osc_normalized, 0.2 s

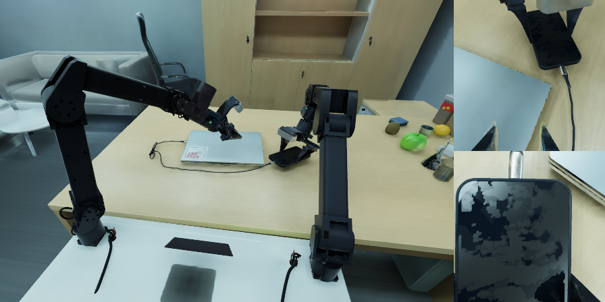R 404 -253 35, -33 36 -87, 75 66 -1, 81. L 349 -51 145, 37 -70 -61, -87 -48 2, 32. Camera -282 -110 532, 80 12 -59, 15 -99 0

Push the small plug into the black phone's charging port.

[-0.002, 0.001, -0.037, 0.000, 0.000, 0.000, 0.08, -0.001, 0.001, -0.005, 0.005, -0.001, 0.001, 0.26]
